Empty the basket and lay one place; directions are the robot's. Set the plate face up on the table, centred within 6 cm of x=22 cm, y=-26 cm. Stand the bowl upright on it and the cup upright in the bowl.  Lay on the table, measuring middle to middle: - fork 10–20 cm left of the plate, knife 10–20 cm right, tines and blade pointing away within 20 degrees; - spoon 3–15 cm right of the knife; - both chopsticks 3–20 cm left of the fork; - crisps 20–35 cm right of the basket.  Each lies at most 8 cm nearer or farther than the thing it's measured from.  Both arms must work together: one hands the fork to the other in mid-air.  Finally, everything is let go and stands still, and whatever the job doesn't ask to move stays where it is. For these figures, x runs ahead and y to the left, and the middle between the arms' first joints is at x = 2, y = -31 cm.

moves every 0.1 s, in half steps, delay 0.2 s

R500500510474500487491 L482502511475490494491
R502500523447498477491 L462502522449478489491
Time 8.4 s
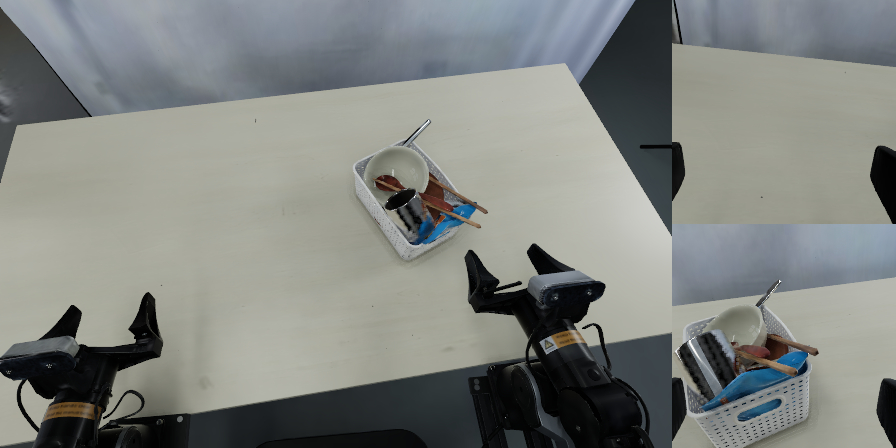C562 R563634315479526594597515517100 L421635294486527595598492517100

R506494539427492461478 L432494541433466479477
R507490554419484452482 L412488554428458472481
R510494561419472450473 L400492562437460467472
R510496562421464452481 L400494566447462463480
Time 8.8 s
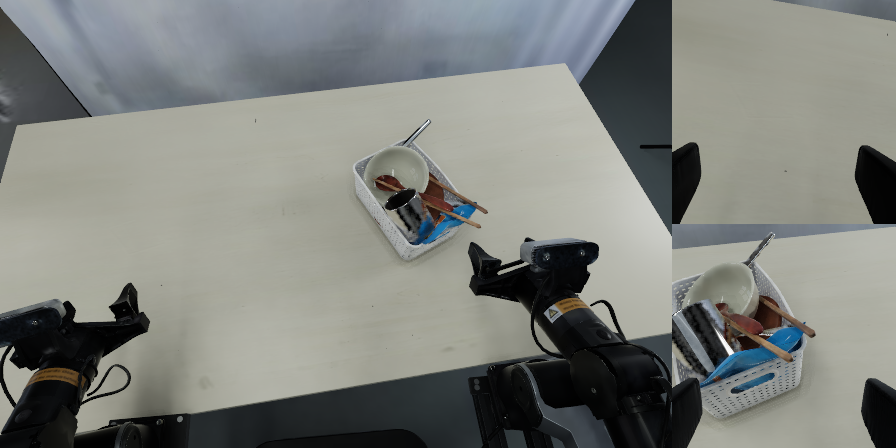C562 R563633319483555581598508516079 L413636297476554581594492533078

R512496561428456458472 L402496565459470465474
R510496559431454464480 L406494563469474466483
R513504557436450469474 L429494549480482472484
R511512553437450475483 L447500538486488477491
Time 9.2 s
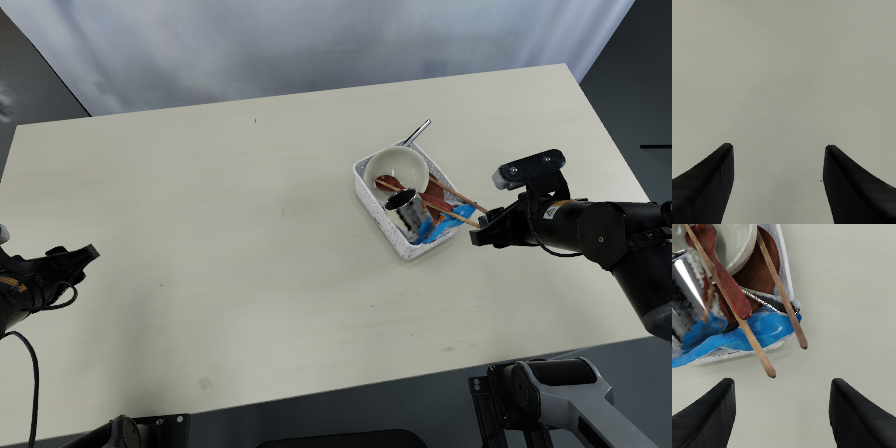C562 R563632332488590542592495538039 L394635309475582552581488558039

R509532534454466484491 L472496522494496487495
R506548515469482491500 L490498512497500493500
R506538503485492495500 L499498506
R504518501492496497500 L501496504
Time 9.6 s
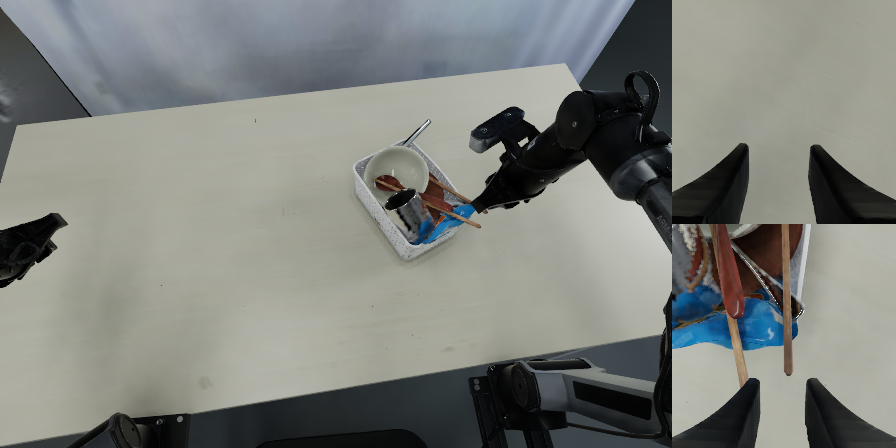C562 R564636339491599513582500557022 L387636313480587545576485563030

R504506501 L501496504
R504504501 L501496504
R504504501 L501496504
R504504501 L501496504
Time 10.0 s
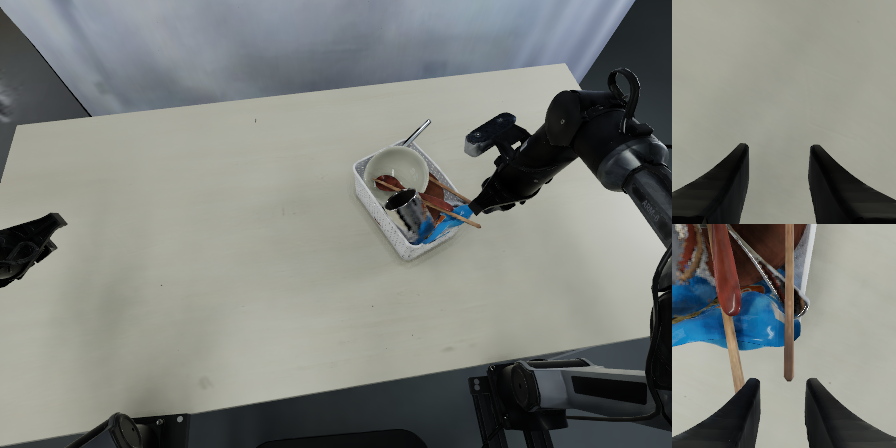C562 R564638339491599510582501557022 L388636313480587545576485563030

R504502501 L501496504
R504502501 L501496504
L499498504
hold
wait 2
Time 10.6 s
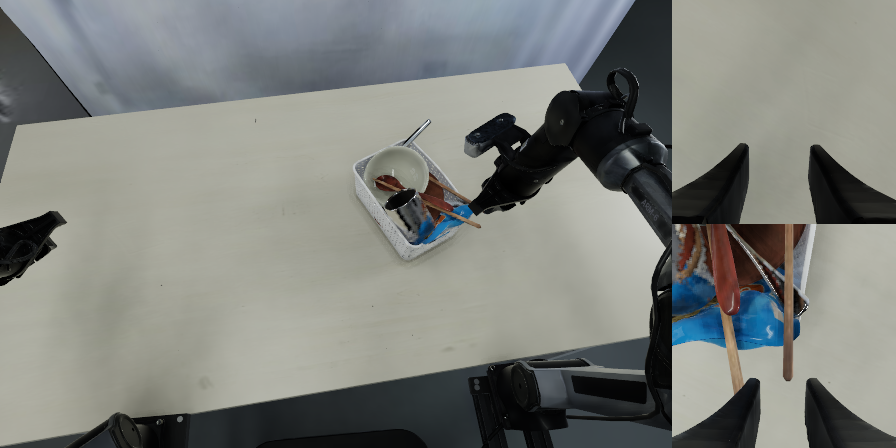C562 R564639339492599510582501558022 L388635314481587545577484562030

hold
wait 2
R499516504
R501532506
R501542508
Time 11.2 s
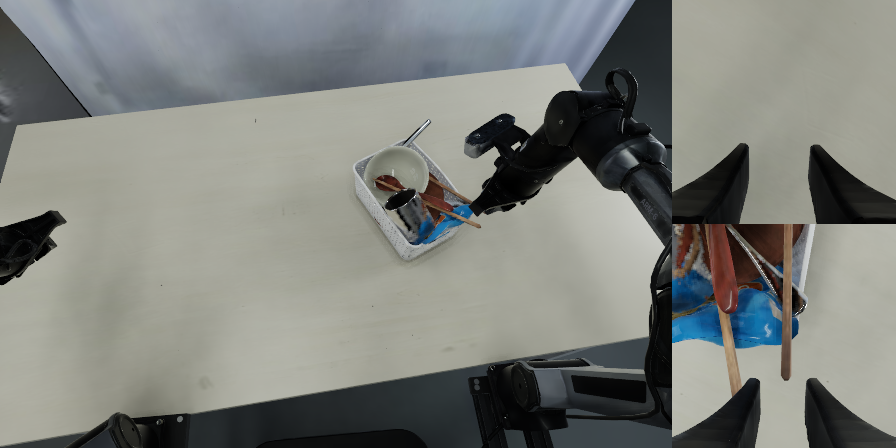C562 R564639339492599509581501558022 L388635314481587545577484562030

R499546506
R497544506
R497542506
R497528504500500500477
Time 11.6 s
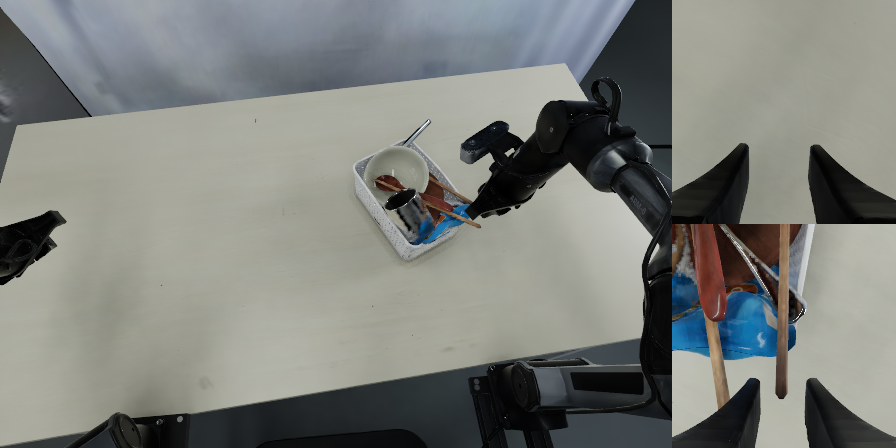C562 R565644340493599509581501558022 L387635314481587545577484562030

R498516502500500500477
R496508499500500500491
R496506499500500500494
R496506499500500500494
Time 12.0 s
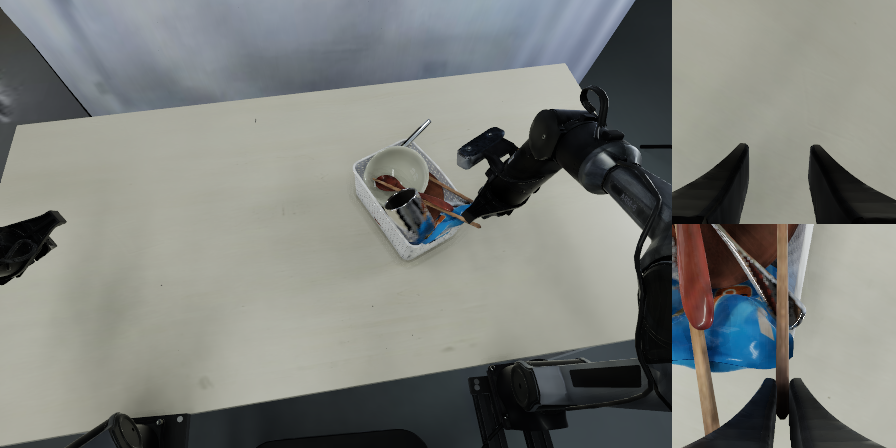C562 R565648341493599509581501558006 L387635314481587545577484562030

R496506499500502500494
R498506500
R498506500
R498506500
R498506500
R498506500
R498506500
R498506500
R498506500
R498504500
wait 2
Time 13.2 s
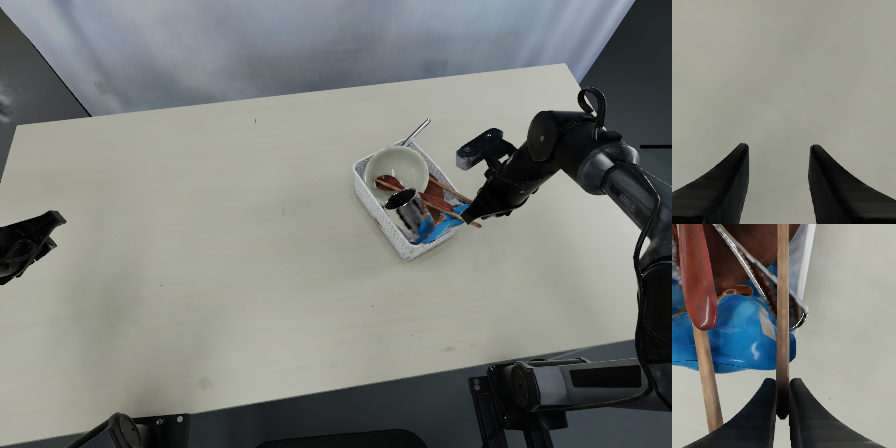C562 R564649341493599509581500558006 L387635314481587545577484562030

hold
R506478491
R513456480502500500494
R526432464509498506494
R537412449516498511494
R535408449525498518494
R524412451532496528494
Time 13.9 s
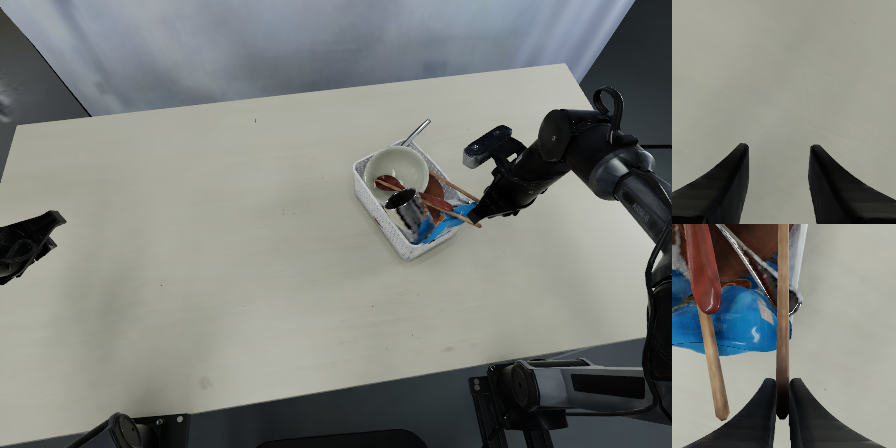C562 R567643339493599513582499558006 L387635314481587545577484562030

R472434463537500533494
R426454471541502535494
R392482470526508529494
R384500468515510521494
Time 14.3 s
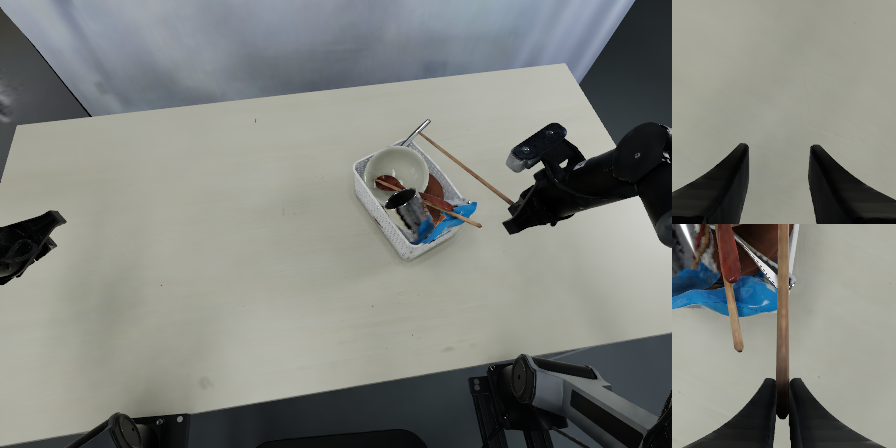C562 R569632332480593529582500557006 L387635314481587545577484562030

R388508467506512515494
R400510469502514511494
R411508473501514508494
R415508474503514509494
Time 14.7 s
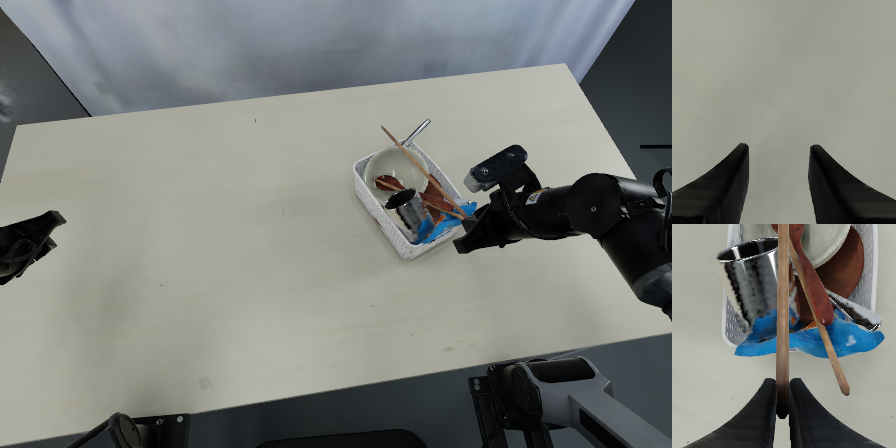C562 R550633326471589536584506554006 L387635314481587545577484562030

R417508474503512509494
R417510476501512508494
R417512476499512508494
R415512476499512508494
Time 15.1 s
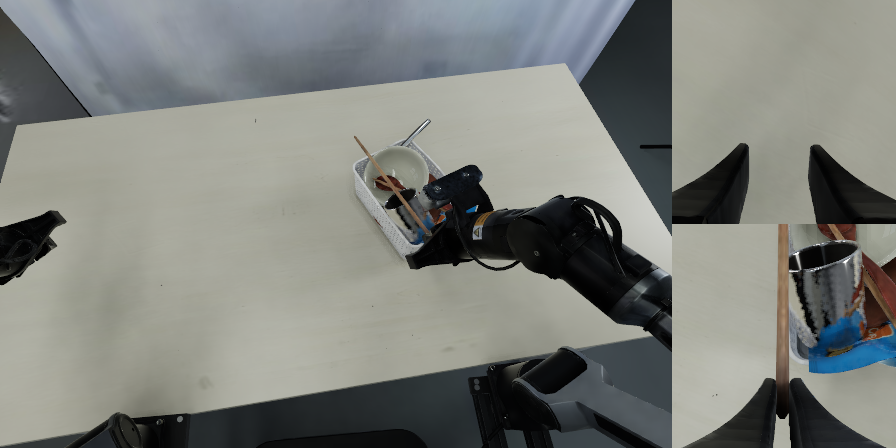C562 R535637321471588537587509548006 L388635314481587545577484562030

R407512474501514508494
R401510475500514510494
R385508475502516512494
R375508471500516514494
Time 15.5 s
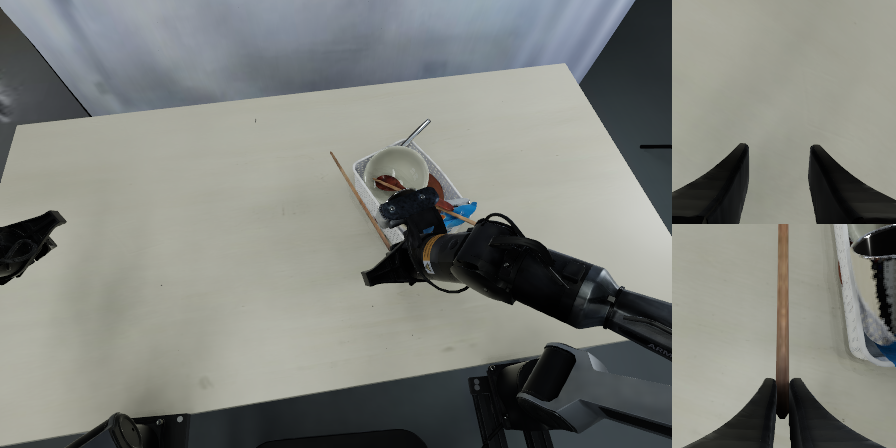C562 R519642314472589537590511541006 L387635314481587545577484562030

R356512466500516514494
R345514460499518516494
R337516456499518516494
R335518456497520516494
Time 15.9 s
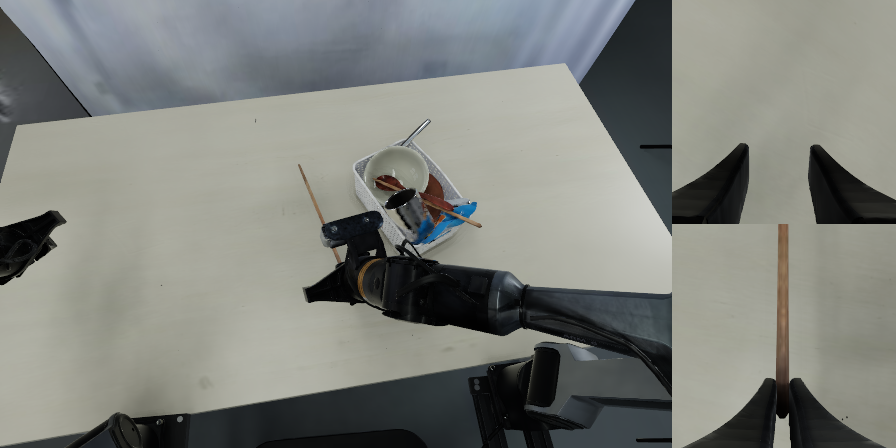C562 R497648308471588538593516534006 L387635314481587545577484562030

R335518456497520516494
R341518457498520512494
R345518458498522510494
R347516458498522510494
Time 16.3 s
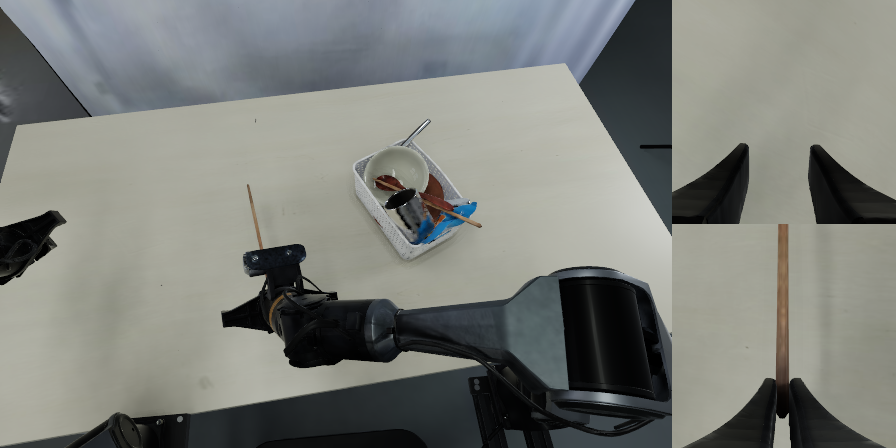C562 R468655299466586538593526525006 L387635314481587545577484562030

R347516458498522510494
R349516456496522510494
R376534463495520507494
R403552472495516505494
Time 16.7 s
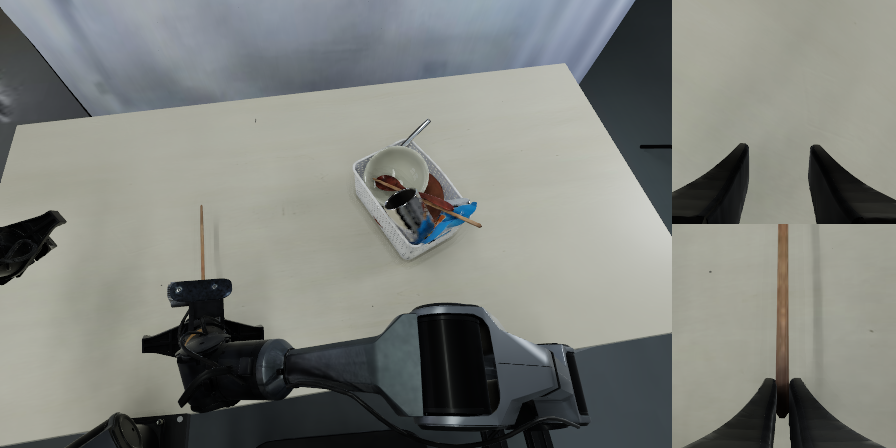C562 R440662290465584540594532515006 L387635314481587545577484562030

R449552487498512502494
R482546499500508500494
R499516506
R501490508
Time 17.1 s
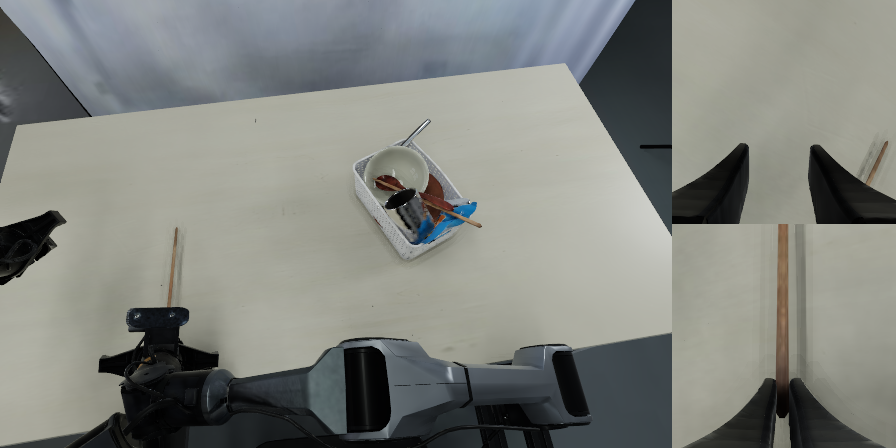C562 R428675285466585540594533510006 L388635314481587545577484562030

R498478510
R498476510
R498476510
R499476508
R498476510
R498476510
R499476508
R499476508
R499476508
R498476510
R498476510
R498478510502500500514
R499476508502500502514
R499476508502502502511
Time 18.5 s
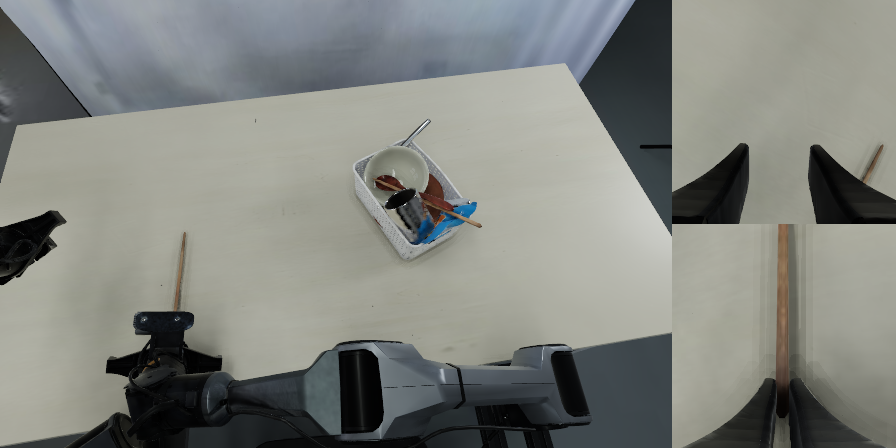C562 R429676285467585541594533508008 L388635314481587545577484562030

R498476510
R498476510
R499476508
R506448503
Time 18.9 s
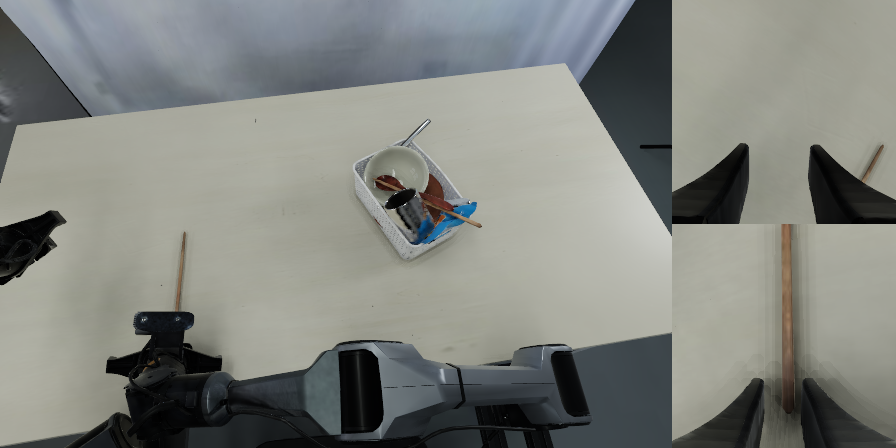C562 R429676285467585541594533508018 L388635314481587545577484562030

R511422496
R548394504506492487500
R583376512509480473500
R628396534510466455500
R655422554511456445500
R671444571508452440500
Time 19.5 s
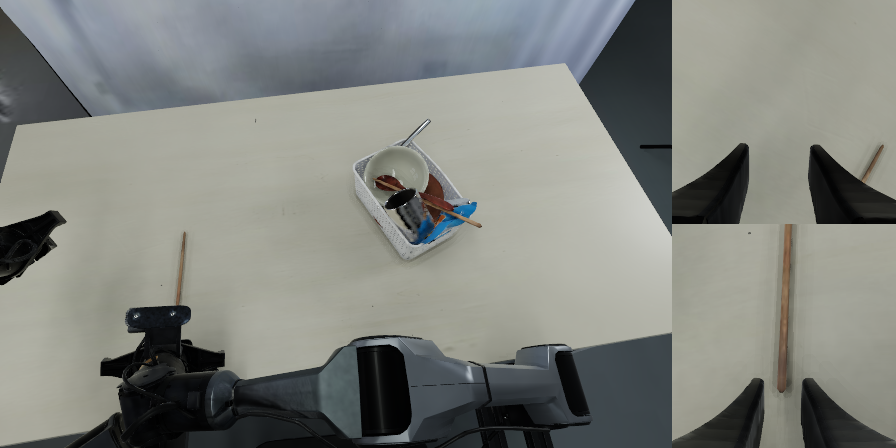C562 R435663285470586540595526516018 L388635314481587545577484562030

R674452576506452440500
R672450573501454447500
R673448570496454451500
R673448568493456458500
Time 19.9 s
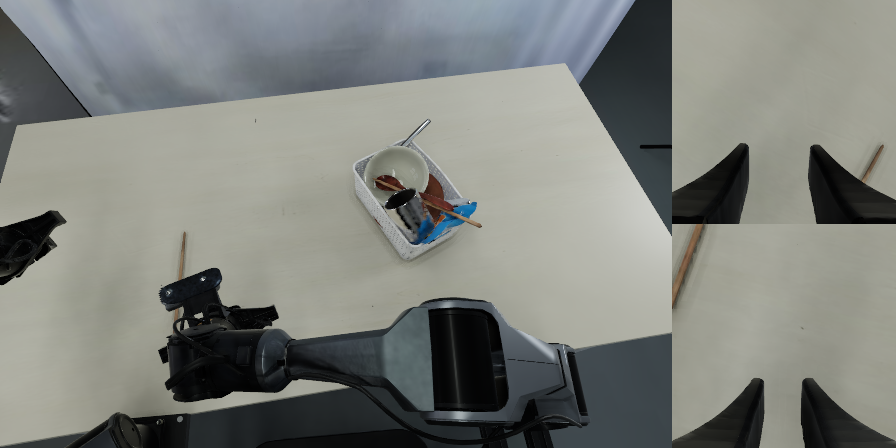C562 R464655295489592537589493545018 L388635314481587545577484562030

R674450566490458462500
R672450563489462468500
R672452563489466472500
R672452561488472478500
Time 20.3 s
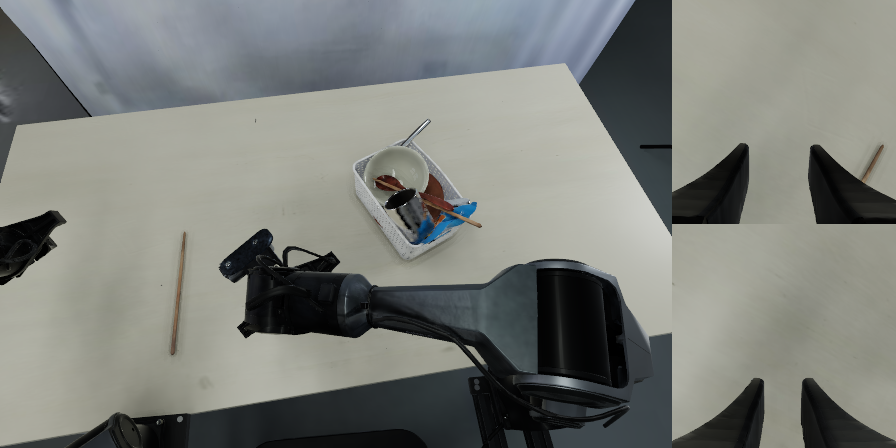C562 R490648306500595531572478565018 L388635314481587545577484562030

R673452559487476482500
R671452557488482488500
R671454555489486492500
R670454553491494494500
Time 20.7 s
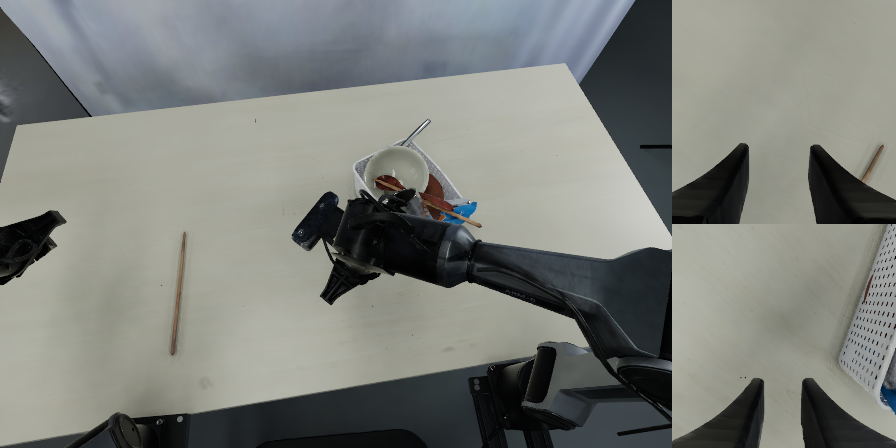C562 R514642316505596526562477575018 L388635314481587545577484562030

R670456551492498497500
R664464548492502497500
R659472545490504496500
R607504528487502496500
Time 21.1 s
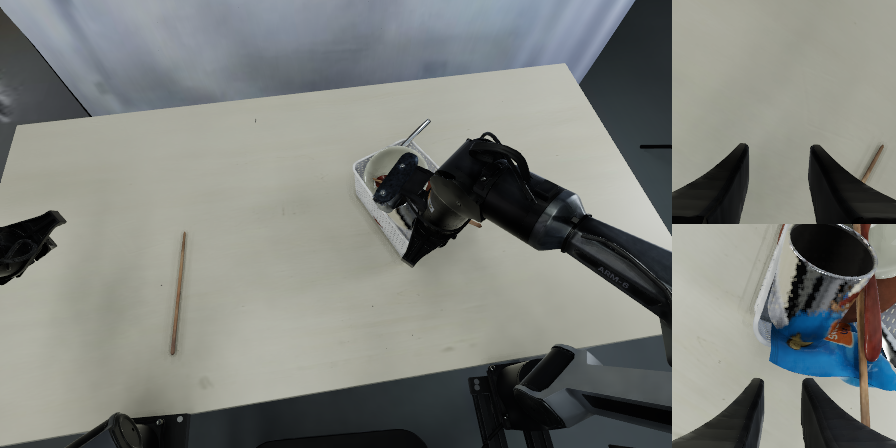C562 R541636327507597522560478577018 L388635314481587545577484562030

R559530512483502495500
R520526501486500498500
R509514495492500499500
R505500497
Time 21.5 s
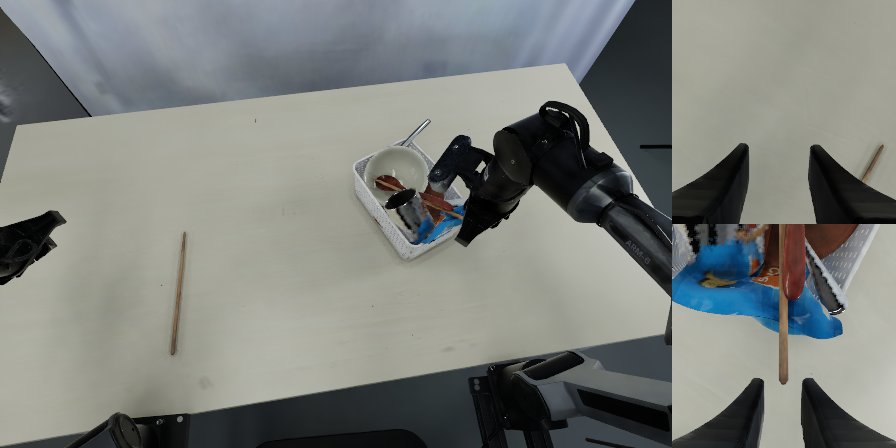C562 R558639332511598513560483578018 L388635314481587545577484562030

R503494496
R503494496
R503494496
R503494496
R503494496
R503494496
R502494498
R502494498
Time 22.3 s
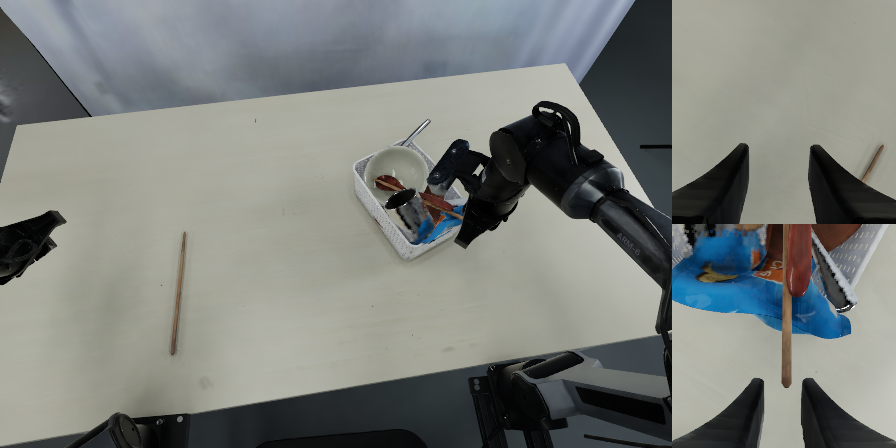C562 R558639332511599513560483578018 L388635314481587545577484562030

R500494498
R500494498
R500494498
R504510501
R505524505498500500500
R507534507
R505540509
